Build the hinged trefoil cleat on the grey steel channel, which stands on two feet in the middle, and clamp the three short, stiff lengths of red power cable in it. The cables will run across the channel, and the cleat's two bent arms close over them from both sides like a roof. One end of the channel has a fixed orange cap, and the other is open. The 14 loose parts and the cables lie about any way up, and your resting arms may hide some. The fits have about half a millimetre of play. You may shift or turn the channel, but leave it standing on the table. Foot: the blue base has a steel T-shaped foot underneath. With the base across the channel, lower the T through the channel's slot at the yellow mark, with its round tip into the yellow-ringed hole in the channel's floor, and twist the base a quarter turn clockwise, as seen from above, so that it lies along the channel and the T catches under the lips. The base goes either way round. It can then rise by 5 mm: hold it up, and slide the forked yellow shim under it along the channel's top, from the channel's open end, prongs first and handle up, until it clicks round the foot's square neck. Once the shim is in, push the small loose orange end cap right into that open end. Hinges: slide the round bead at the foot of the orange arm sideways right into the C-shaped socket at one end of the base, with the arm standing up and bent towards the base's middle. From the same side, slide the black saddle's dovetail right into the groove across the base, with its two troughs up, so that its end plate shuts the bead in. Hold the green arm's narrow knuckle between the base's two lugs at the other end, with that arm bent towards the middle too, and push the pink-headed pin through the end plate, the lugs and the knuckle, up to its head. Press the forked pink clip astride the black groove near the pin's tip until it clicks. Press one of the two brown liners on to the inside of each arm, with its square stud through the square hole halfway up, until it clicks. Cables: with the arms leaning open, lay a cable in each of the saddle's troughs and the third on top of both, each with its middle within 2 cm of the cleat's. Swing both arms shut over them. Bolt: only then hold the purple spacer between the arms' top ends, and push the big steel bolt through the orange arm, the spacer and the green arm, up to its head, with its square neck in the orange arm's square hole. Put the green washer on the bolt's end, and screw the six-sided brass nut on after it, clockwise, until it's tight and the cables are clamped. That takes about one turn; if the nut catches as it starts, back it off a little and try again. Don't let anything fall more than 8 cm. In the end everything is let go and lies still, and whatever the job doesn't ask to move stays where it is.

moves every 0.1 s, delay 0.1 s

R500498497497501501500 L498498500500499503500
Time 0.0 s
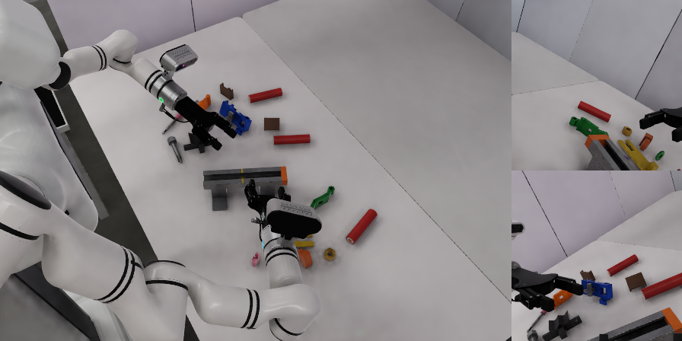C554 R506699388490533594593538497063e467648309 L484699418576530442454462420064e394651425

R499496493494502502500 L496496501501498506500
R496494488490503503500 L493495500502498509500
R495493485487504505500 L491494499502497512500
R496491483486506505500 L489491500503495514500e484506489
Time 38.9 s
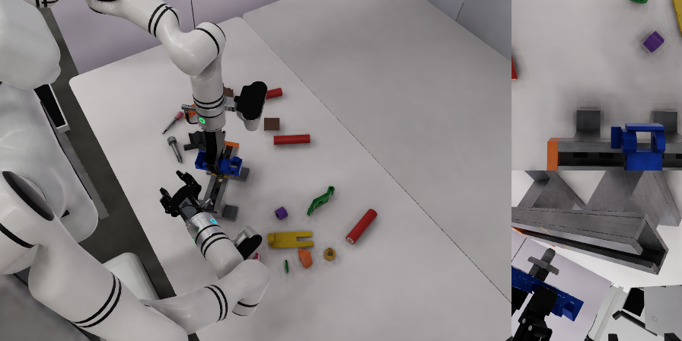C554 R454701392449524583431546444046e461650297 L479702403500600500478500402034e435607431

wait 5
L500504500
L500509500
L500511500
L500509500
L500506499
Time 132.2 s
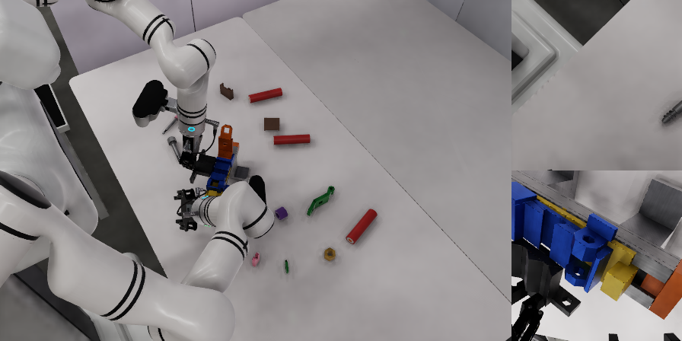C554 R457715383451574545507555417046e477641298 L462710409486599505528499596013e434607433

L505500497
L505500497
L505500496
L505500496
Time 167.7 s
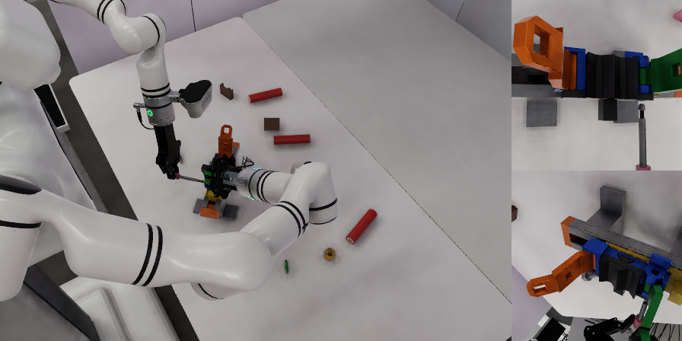C554 R475693392441559555479554419008e490627309 L453710400505594467476469408013e406619457

L502500500
L503500499500499501490
L504500499
L503500497
L503500498
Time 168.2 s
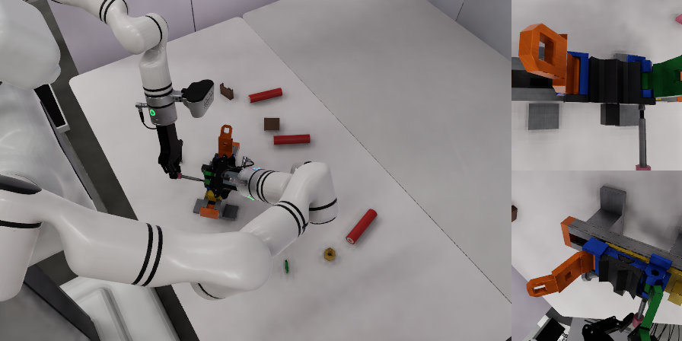C554 R475693392441559555479554419008e490627309 L454709401505594467477469408013e407619457

L503500498
L504500498
L504500498
L502500499
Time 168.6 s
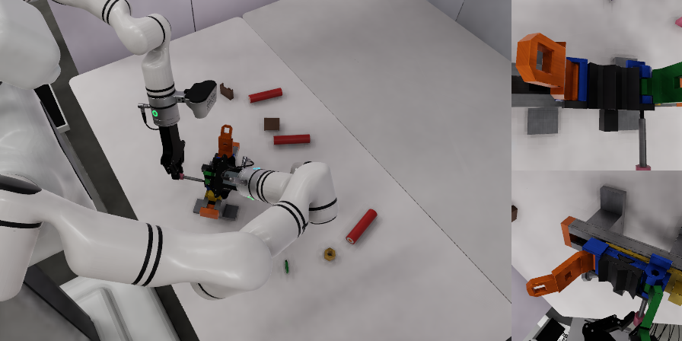C554 R475693392441559555479554419008e490627309 L456709400505594467477469408013e408619456

hold
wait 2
L503500499
L505500498
L505500498
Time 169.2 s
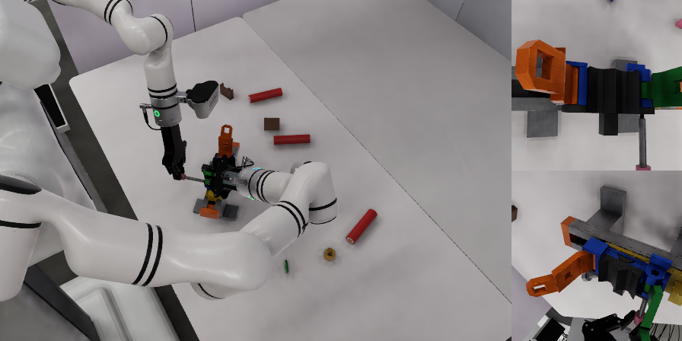C554 R475693392441559555479554419008e490627309 L457709400505594467477469408013e409619456

L505500499
L504500499
L504500498
L504500498
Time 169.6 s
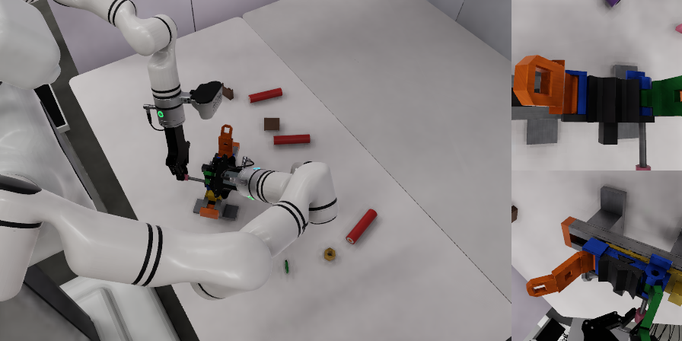C554 R475693392441559555479554419008e490627309 L458709399504594467477469408013e411619455

L504500499
L502500499
hold
hold
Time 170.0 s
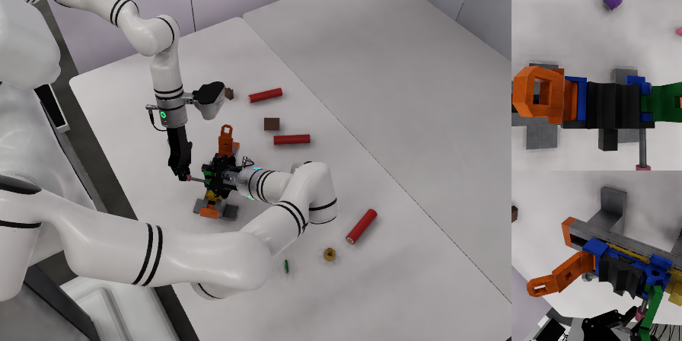C554 R475693392441559555479554419008e490627309 L459709399505594467477469408013e412619454

hold
L503500499
L506500498
L504500499
L503500499
L503500499
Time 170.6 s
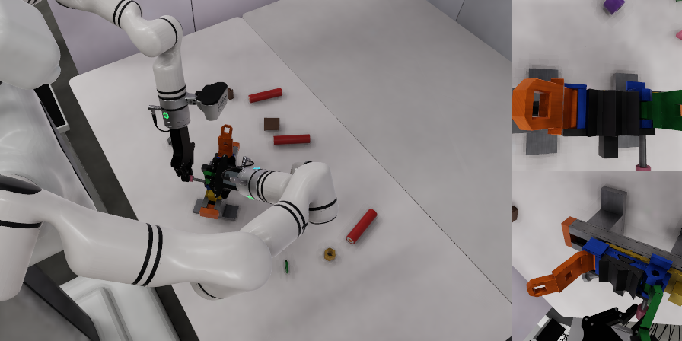C554 R475693392441559555479554419008e490627309 L461709399505594467477469408013e413619453

L504500499
L504500499
L504500499
L504500499
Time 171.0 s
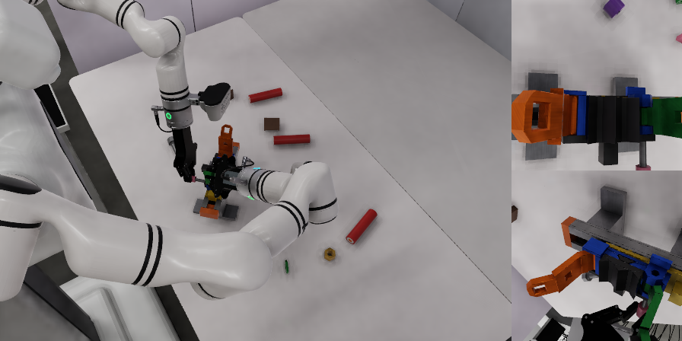C554 R475693392441559555479554419008e490627309 L463709398505594467477469408013e414619452

L502500499
hold
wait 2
L504500499
L507500498
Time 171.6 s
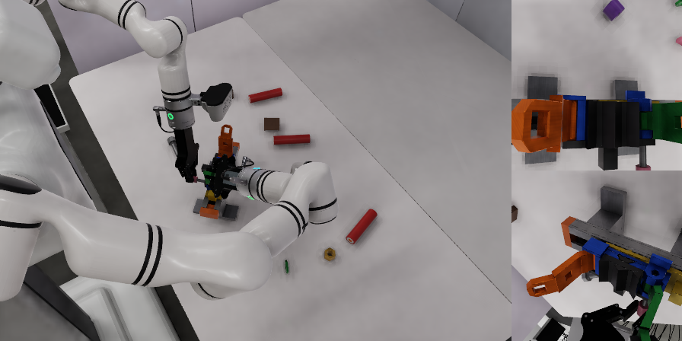C554 R475693392441559555479554419008e490627309 L464709398504594467477469408013e415619451

L507500498
L506500498
L506500498
L506500498
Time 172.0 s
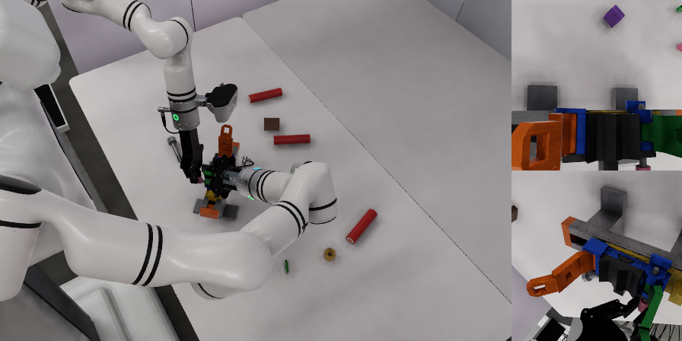C554 R475693392441559555479554419008e490627309 L467709397505594467477469408013e417619449

L505500498
L504500498
L502500499
hold
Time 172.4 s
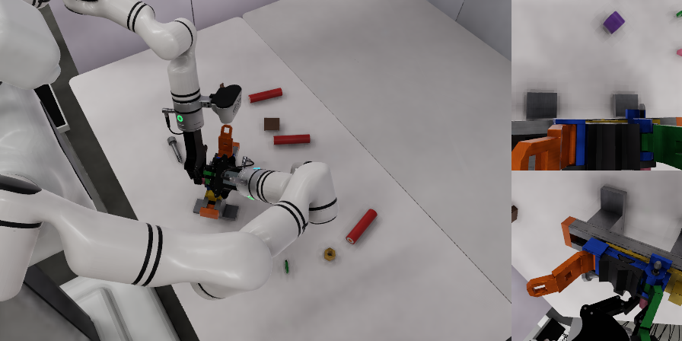C554 R475693392441559555479554419008e490627309 L468709397505594467477469408013e418619448

hold
hold
R499501497506499498493 L500500500500500500514
R498503493513500497493 L500500500500500500506
R499503493512502499514
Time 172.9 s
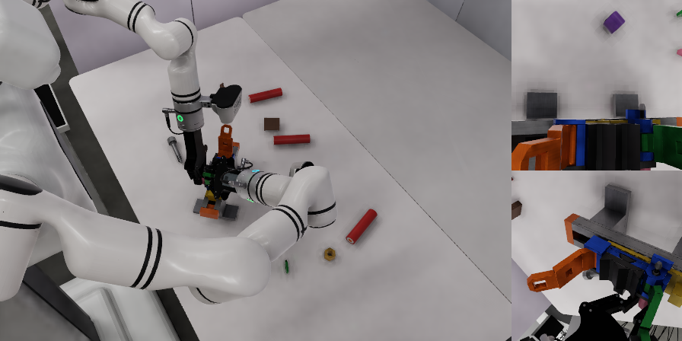C554 R474694391442556559483562424008e489629307 L468709397504594467477469408021e419619448

R499502495508502500509
R499501498504501499506 L500499500
L500497501
R502500499 L500490504
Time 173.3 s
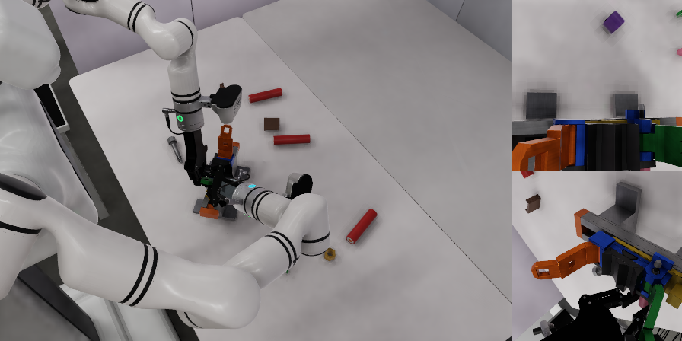C554 R474694390443552564482568429016e486632301 L468709396504594467477469408019e418619449

R503499498 L500485506
R507496493 L498479511
R510492489 L495474514
R514494485497501500500 L490480523
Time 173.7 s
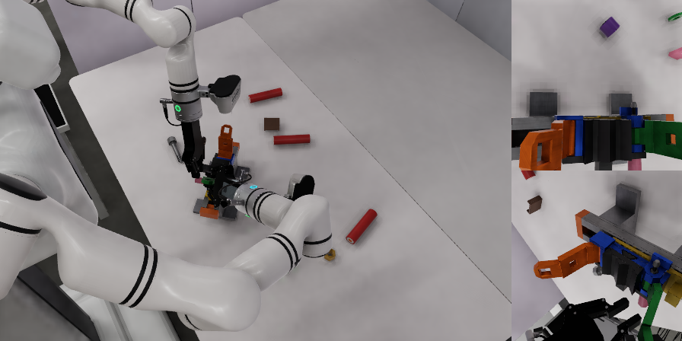C554 R476692388443552564482568429016e487631300 L467701399504594466477468408019e416616452

R516497482493502500500 L486488530
R516504481488504498517 L485506528
R516509481484505497517 L489518521
R517512480483506496510 L493513511
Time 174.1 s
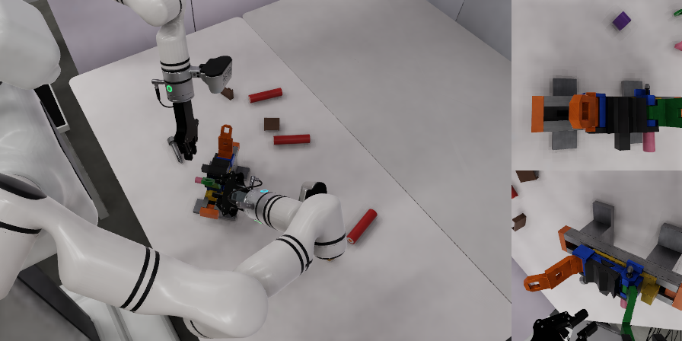C554 R481694380447562557477555420031e490626297 L462701409504594467476469408019e411613457

R518512480483506495500 L498504505
R518512481484506495500
R519512481484507495500
R518512481483507495500
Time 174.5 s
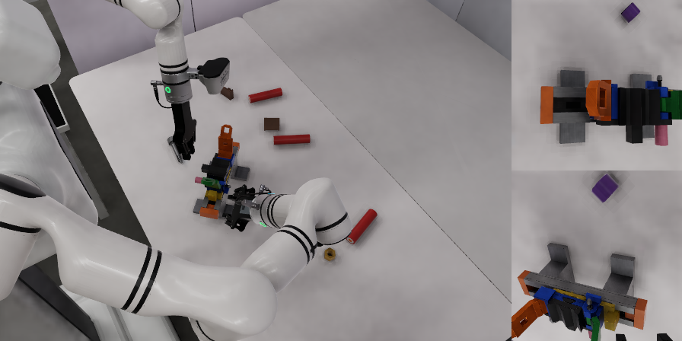C554 R488699371456578545470534411032e492621295 L462702410504594467477469408019e410615458

R518511481484507494500
R518510482485508494500e504493503
R517510482485508494500e503495504
R509506489491503496500
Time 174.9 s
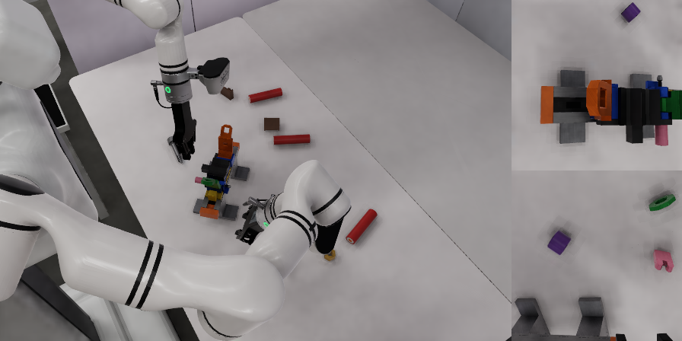C554 R494704364465588531461517409032e494617296 L462702410504594467477469408019e410615458

R507505492493502496500
R509506489492505496500
R509505491493504496500
R508504493494503497500
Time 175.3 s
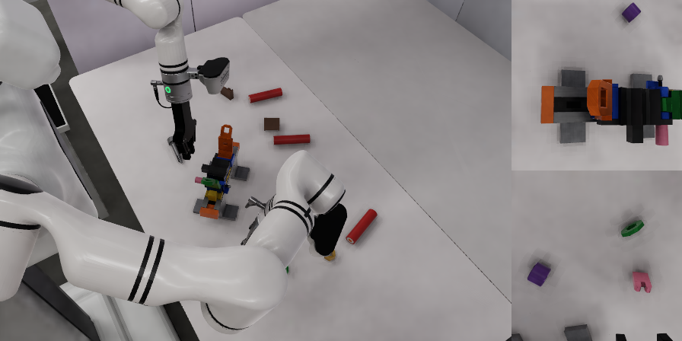C554 R497706360471593522456507411032e495616297 L462702410504594467477469408019e410615458

R506503495496502497500
R505503495496502498500
R505503495496502498500
R505503495496503498500
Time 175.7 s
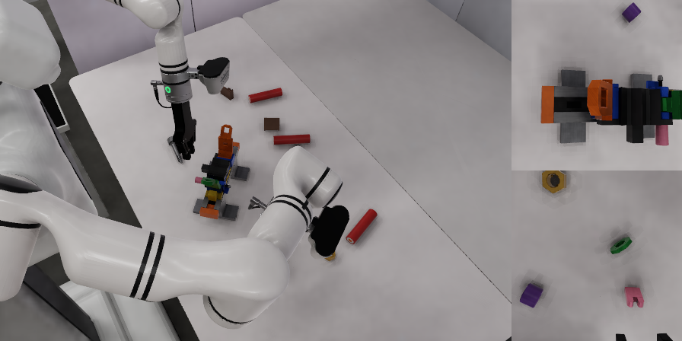C554 R500708357475595517452503412032e496615299 L462702410504594467477469408019e410615458

R503503495496502498500
R502502497
hold
hold
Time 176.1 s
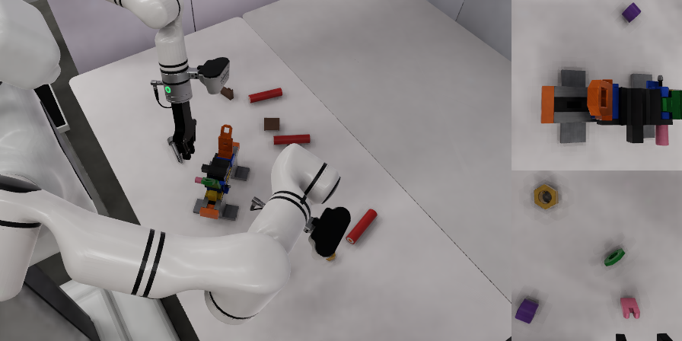C554 R501709356478597513450500414032e496615300 L462702410504594467477469408019e410615458

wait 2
R500509500
R501518499
R500523500500501499500
R499523500
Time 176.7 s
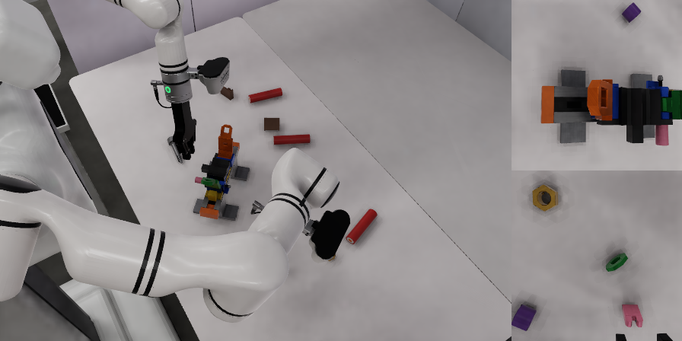C554 R502713355479597513450500413032e495616301 L462702410504594467477469408019e410615458

R498518500
R497514501
R497512501
R497511501
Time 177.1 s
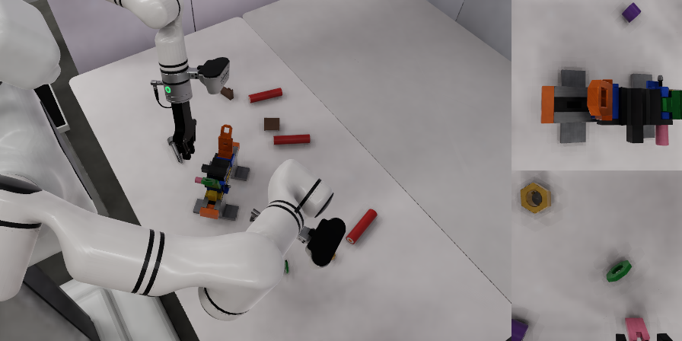C554 R502720356479597513450501414032e494620303 L462702410504594467477469408019e410615458

R498509500
R498506500
R499506500500500500492
R499507500500500500492
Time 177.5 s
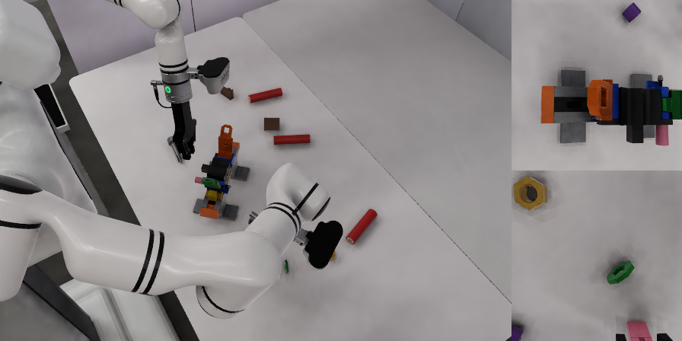C554 R501723356479597513450501413030e493622304 L462702410504594467477469408019e410615458

R498506500500501500495
R498504501501501500493
R499504500500500500494
R499503499500500500486
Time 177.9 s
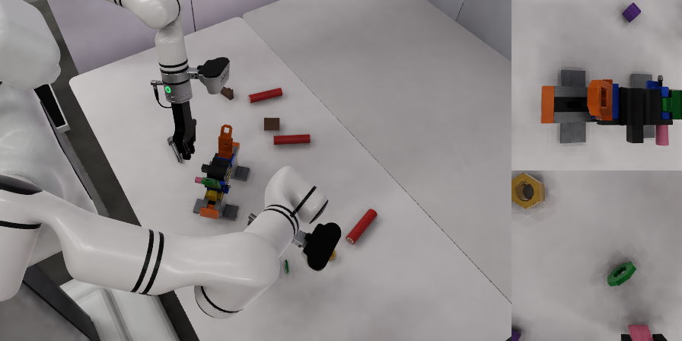C554 R500725356479597513449501414022e493623304 L462702410504594467477469408019e410615458

R500501500500500500489
R500500500500500500490
R500500500500500500491
R500500500500500500491
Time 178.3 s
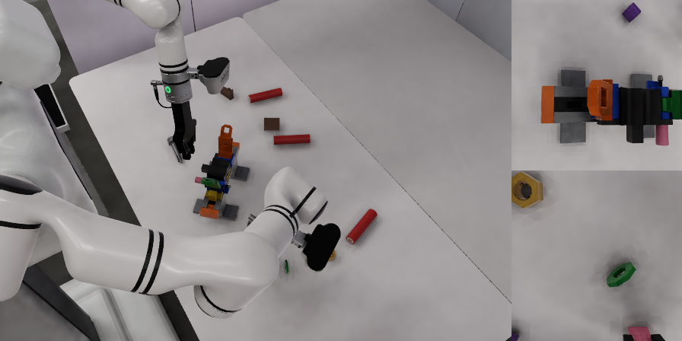C554 R500725356479597513450501414019e493623304 L462702410504594467477469408019e410615458

hold
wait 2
R500492500 L501496500498501497500
R500483501501501501490 L502492500496503495500
R501477504503505502490 L502487501494506493500
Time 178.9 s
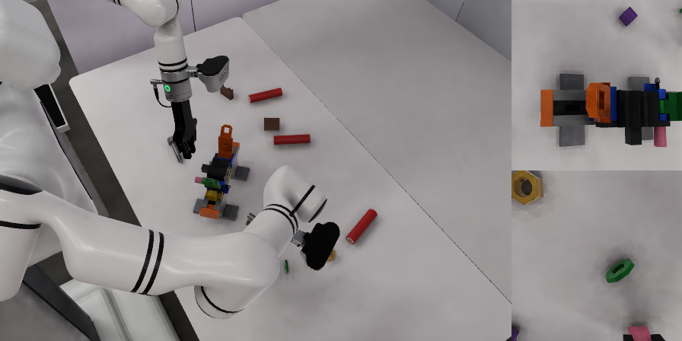C554 R500722357478597513450501414019e493622302 L463701410507593464473467409019e407615459

R500474506504508503490 L503483502492507490500
R497474507505512506490 L503480503491507488500
R497475510507515508490 L502479503491507487500
R496475510507515510490 L503479502491507487500
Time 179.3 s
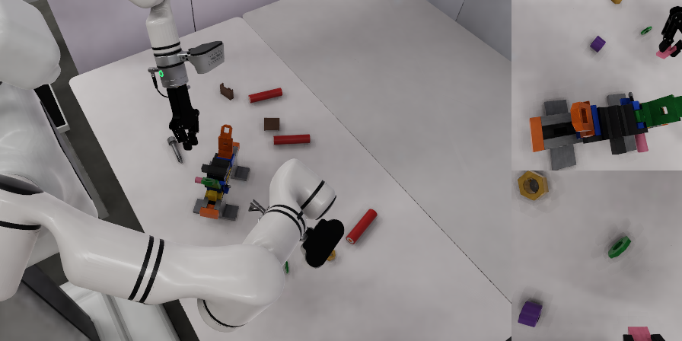C554 R499713361475594523438503421019e494619298 L465693410517587453458463417019e400615462

R496475510507515511490 L502479503491507487500
R496474511507516511490 L503479503491507486500
R496475511506516511490 L502480503491506486500
R495474511506514512490 L502479502492505486500
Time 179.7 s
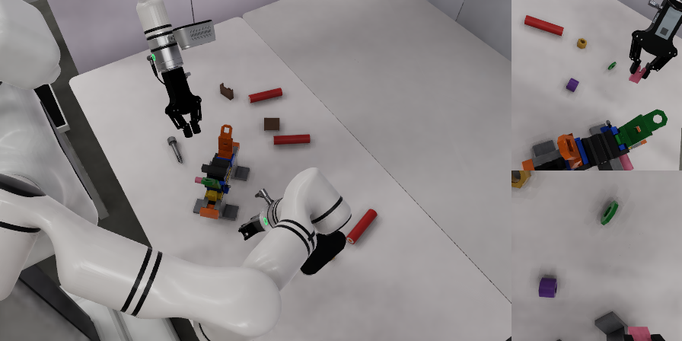C554 R497700367467585541420498440019e493618292 L467682411530573438438465430019e390618464

R495474511506514512490 L502479502492506485500
R496475511506514513490 L503479501492506485500
R496475512506513513490e493508492 L503480500492504485500
R496474512506513514490e493509494 L503479499493504484500
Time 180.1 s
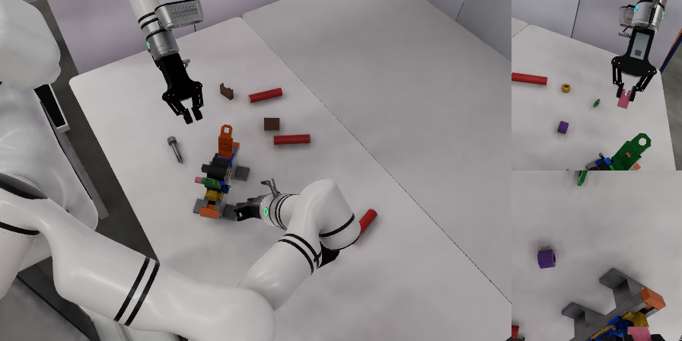C554 R495690372463575554412489454019e492619288 L469674412538559429426474438019e385622463

R493476512506512515490 L503479500493504484500
R494475512505512515490 L504478500493504484500
R494474513505511515490 L504478499493503484500
R494474513506510516490 L503478499493503483500e500516489
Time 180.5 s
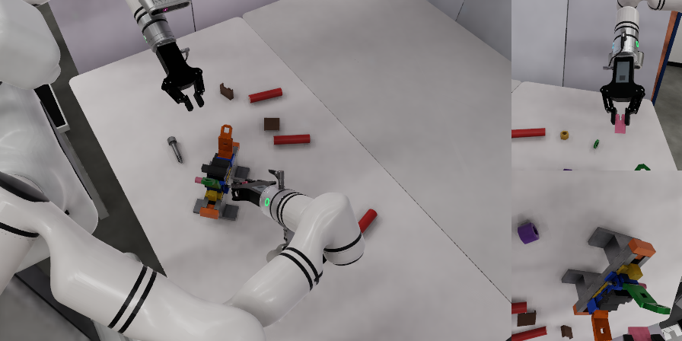C554 R493678379459560568409471471019e489622286 L471663413548539421417492445019e382627460

R494474513506510517490 L503478499493502483500
R495474513505509517490 L504478498493502483500
R495473513505509517490 L504477499494501482500
R495473513505508517490 L504477500494500483500
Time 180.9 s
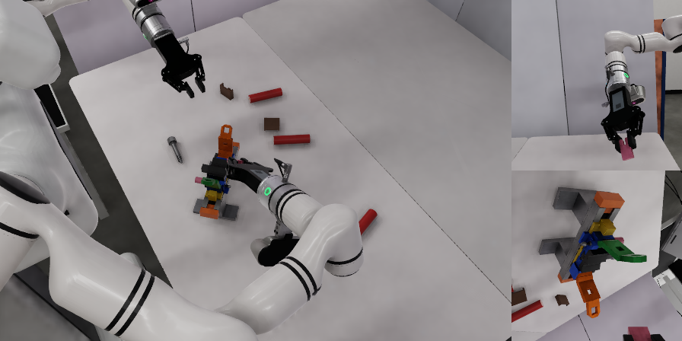C554 R490667384456544578416450480019e487625285 L473653414554519418416512447019e383632456

R495474513506508517490 L503478500494500483500
R495473514506507518490e492514503 L504478499495499482500
R495474513505506518490 L505477499495499482500
R494474513505505518490 L503480499495499485500
